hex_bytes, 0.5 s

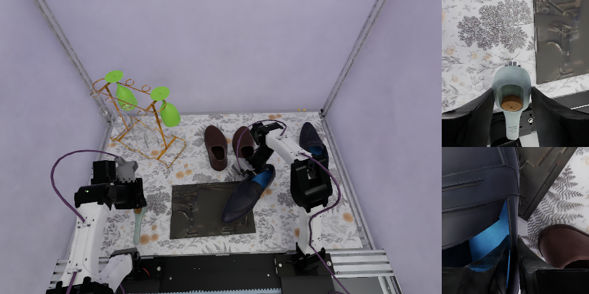R 126 885 457, -40 86 -30, -59 1 81, 8. L -300 815 315, 21 88 43, 98 -21 -5, 43. Camera 973, 0 83 56, 100 0 0

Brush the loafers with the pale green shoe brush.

7FD8028077F78027FCFFF800800800800800800FFF
